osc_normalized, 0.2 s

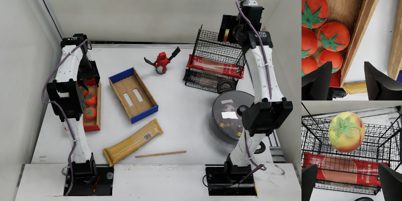R 522 -312 319, 85 -14 -51, -16 -99 1, 87. L 399 326 117, 3 0 -100, 33 -94 1, 47. Camera -155 46 951, 49 -1 -87, 0 -100 1

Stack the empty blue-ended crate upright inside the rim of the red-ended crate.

[0.000, 0.000, 0.000, 0.000, 0.000, 0.000, -1.00, -0.034, -0.179, 0.023, -0.010, 0.025, 0.046, 0.15]
